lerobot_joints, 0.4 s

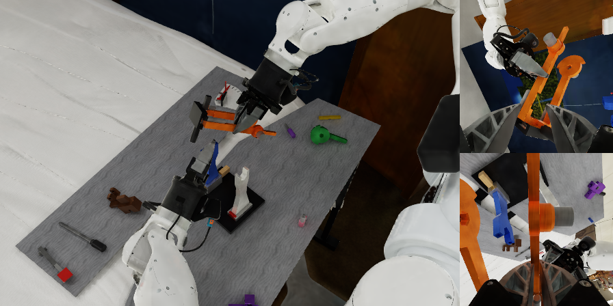R joints 44 -42 -46 -108 -68 -31 -22, 431 -40 404, 20 67 -72, -81 52 26, 8. L joints 37 -38 -14 -83 54 -38 55, 445 37 398, 13 -95 30, 27 -26 -93, 30. Camera 108 450 1038, 36 -52 -78, -82 -57 0
{"right_j1.pos": 43.7, "right_j2.pos": -41.6, "right_j3.pos": -46.1, "right_j4.pos": -107.8, "right_j5.pos": -67.6, "right_j6.pos": -31.4, "right_j7.pos": -21.8, "right_grip.pos": 10, "left_j1.pos": 37.0, "left_j2.pos": -38.5, "left_j3.pos": -14.4, "left_j4.pos": -82.9, "left_j5.pos": 54.4, "left_j6.pos": -37.8, "left_j7.pos": 54.8, "left_grip.pos": 37}

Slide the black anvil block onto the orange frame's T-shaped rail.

{"right_j1.pos": 38.5, "right_j2.pos": -39.9, "right_j3.pos": -44.2, "right_j4.pos": -102.8, "right_j5.pos": -47.7, "right_j6.pos": -33.8, "right_j7.pos": -25.1, "right_grip.pos": 0, "left_j1.pos": 38.5, "left_j2.pos": -39.3, "left_j3.pos": -15.2, "left_j4.pos": -82.2, "left_j5.pos": 55.0, "left_j6.pos": -37.5, "left_j7.pos": 55.9, "left_grip.pos": 37}
